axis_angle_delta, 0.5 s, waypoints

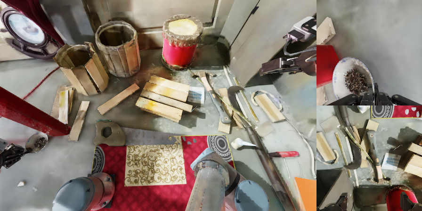R 376 -362 424, 48 -2 -88, -1 100 -3, 88. L 172 701 36, 45 -26 -85, -74 43 -52, 4. Camera 76 7 764, 45 2 -89, 1 -100 -1

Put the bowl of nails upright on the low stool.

left position: -1.8 0.3 3.4; rotation: -0.15 0.99 0.00 0.3; gripper: 0.0
